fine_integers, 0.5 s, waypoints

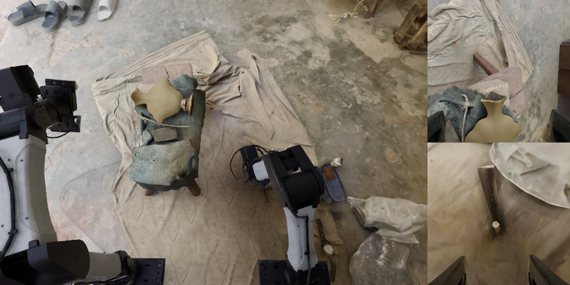R 363 -209 50, 30 -35 -89, -73 -68 2, 48. L 422 372 479, 70 9 -71, 72 -9 69, 82. Camera 56 -10 1031, 41 1 -91, 1 -100 0
36290,-20886,4995,26343,-11391,6259,4794,42152,37157,47867,18522,17564,8424,8170

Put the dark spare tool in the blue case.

36914,-21645,5313,25972,-11606,6636,4762,41653,35956,45554,18668,17681,7046,8220
